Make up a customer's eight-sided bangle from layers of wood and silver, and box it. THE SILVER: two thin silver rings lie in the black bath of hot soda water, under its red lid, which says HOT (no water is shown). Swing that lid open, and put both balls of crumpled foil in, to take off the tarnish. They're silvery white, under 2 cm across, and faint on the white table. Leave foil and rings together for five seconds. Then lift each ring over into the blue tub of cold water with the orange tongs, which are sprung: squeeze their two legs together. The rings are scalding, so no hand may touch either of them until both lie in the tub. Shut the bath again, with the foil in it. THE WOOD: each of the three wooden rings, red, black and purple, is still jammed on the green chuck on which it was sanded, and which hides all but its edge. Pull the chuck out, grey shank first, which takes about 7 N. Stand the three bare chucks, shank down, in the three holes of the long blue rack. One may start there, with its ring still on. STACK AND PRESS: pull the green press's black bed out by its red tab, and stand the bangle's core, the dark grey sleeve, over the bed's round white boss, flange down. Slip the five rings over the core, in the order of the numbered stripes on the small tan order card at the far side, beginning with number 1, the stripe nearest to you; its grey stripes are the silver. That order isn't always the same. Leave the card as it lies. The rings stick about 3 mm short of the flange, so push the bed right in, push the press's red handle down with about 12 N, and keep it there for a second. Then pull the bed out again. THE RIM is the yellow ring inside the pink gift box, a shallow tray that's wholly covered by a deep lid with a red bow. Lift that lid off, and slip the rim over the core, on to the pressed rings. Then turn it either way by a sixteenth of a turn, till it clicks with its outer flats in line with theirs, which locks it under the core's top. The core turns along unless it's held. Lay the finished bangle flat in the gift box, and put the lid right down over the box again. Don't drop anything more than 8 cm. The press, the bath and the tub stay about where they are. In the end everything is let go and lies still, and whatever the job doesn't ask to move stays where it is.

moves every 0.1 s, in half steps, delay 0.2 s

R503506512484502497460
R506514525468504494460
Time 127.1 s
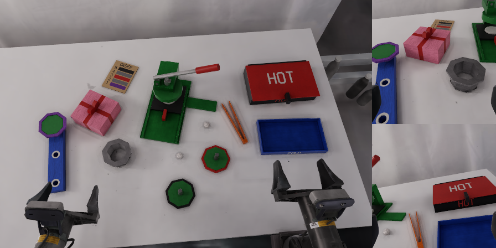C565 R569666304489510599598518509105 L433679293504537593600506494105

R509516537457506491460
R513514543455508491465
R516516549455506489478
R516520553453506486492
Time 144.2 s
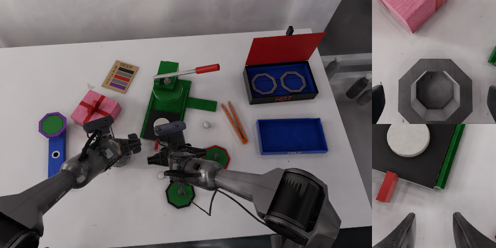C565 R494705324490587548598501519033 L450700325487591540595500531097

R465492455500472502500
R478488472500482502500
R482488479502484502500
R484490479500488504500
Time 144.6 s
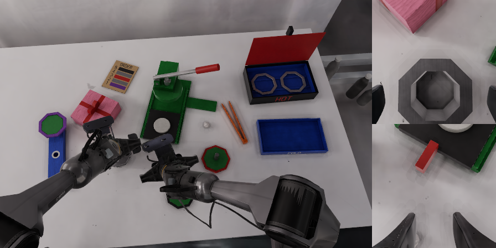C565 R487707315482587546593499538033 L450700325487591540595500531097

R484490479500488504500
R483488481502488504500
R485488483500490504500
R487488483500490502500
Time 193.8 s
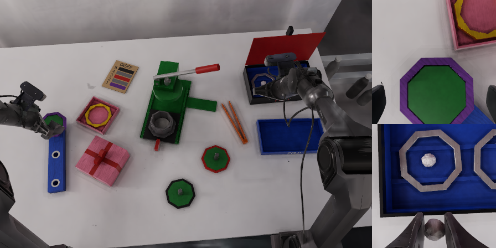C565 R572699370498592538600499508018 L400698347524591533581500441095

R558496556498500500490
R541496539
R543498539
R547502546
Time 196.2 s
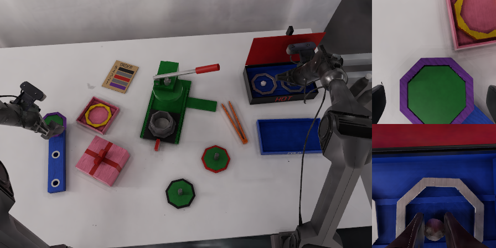C565 R592711389496593536600501508018 L400698347524591533581500441095

hold
hold
hold
R500498500500498500514
R500498500500500500513
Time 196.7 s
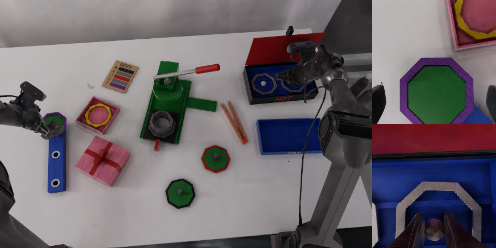C565 R592711390496593537600501508018 L400698347524591533581500441095

R500500500500500500508
hold
hold
hold
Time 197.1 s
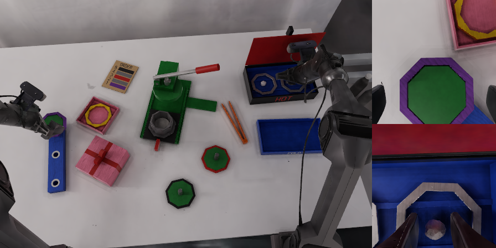C565 R592710390496593538600501509029 L400698347524591533581500441095

R483462487502498502500
R466422475506494504500
R443428462510490505500
R425452454514488505500
R416482450514486505500
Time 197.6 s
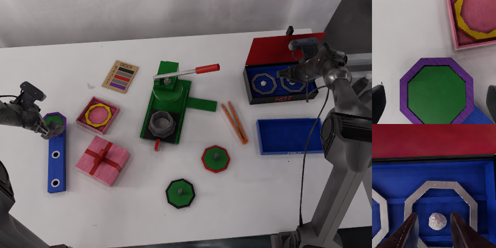C565 R591703388495591540600501509029 L400698347524591533581500441095

R436496465512490505500
R438498467512492501500
R435498463514492497500
R425498456516492495500
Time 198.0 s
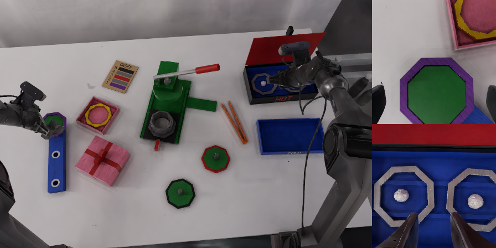C565 R579699381490588546599504515029 L400698347524591533581500441095

R440498467514494495500
R440502467514494495517
R439508463517494493517
R431512457519492491508
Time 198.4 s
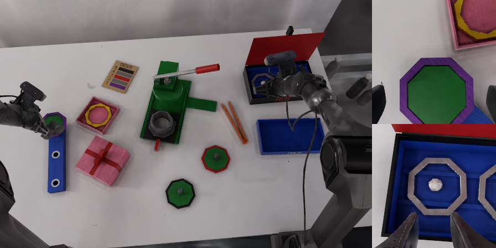C565 R569698375489584553598500519033 L400698347524591533581500441095

R444510466515492493500
R444510468516490497500
R439512463518488499500
R433514459520486501500
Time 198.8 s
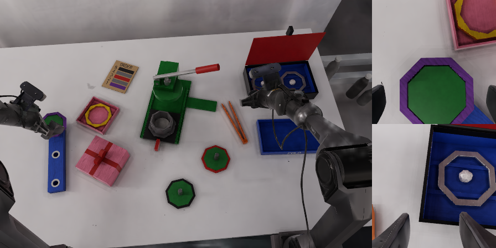C565 R559700369490580559597495522045 L400698347524591533581500441095

R442512466516488501500
R452510472514488505500
R458508475512490507500
R462508475507492511500
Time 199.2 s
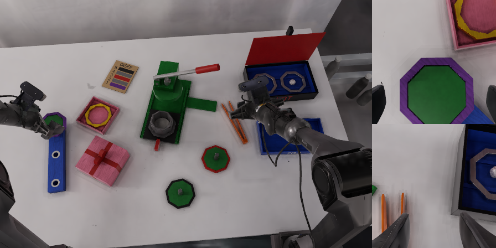C565 R549702363485574565596494528045 L400698347524591533581500441095

R464508477505490508500
R469508480506490506500
R473506482506492504500
R477508484504492504500
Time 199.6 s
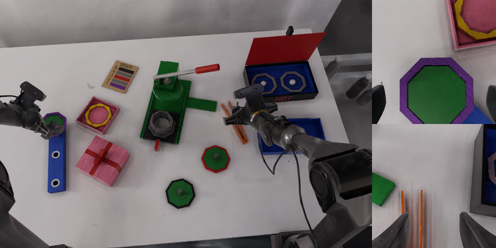C565 R545704361480571568595498531045 L400698347524591533581500441095

R479508484502494504500
R479510482502494504500
R479512482502492504500
R485510485500494502500
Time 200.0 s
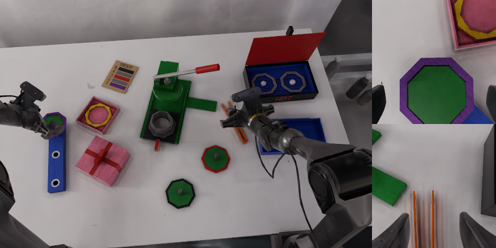C565 R542704359476568570594499533045 L400698347524591533581500441095

R489510487
R493512489
R493512489
R495512490
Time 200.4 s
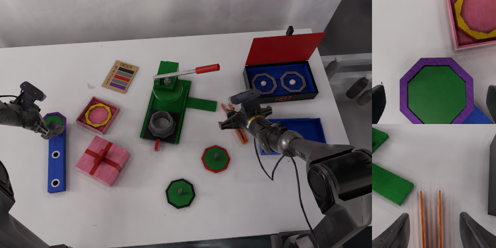C565 R540703359474567570594501534045 L400698347524591533581500441095

R495512490
R497510492
R496508496
R498504498
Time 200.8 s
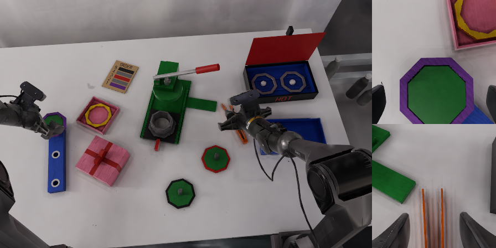C565 R540704358474567570594501535045 L400698347524591533581500441095

hold
hold
hold
R497526512
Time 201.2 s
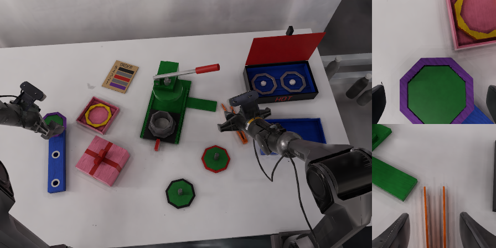C565 R539705357473567569593500535045 L400698347524591533581500441095

R492550523
R492552527
R492536531
R494512526506500502500
